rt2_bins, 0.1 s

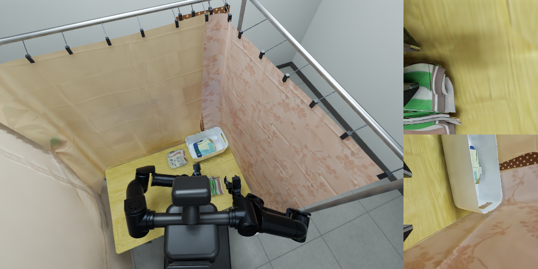R 299 -249 152, 85 8 -53, 9 -100 0, 59. L 274 -72 36, 5 -26 -97, 15 -95 26, 40. Camera -88 -40 1470, 49 -1 -87, -2 -100 0

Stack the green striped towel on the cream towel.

0 128 128 128 128 128 128 111 128 128 126 128 128 128 159
